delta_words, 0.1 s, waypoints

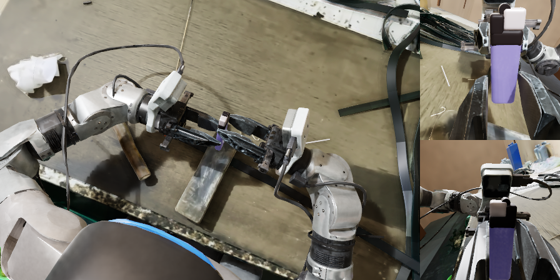R 26 520 131, -89 -11 43, 37 37 85, 21. L 12 552 124, 93 -7 -36, -36 -37 -86, 24. Camera 675, 0 98 21, 100 0 0

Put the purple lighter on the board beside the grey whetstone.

R left 1 down 1 near 1 tipaway 0 close 21 L right 2 tipaway 0 open 16
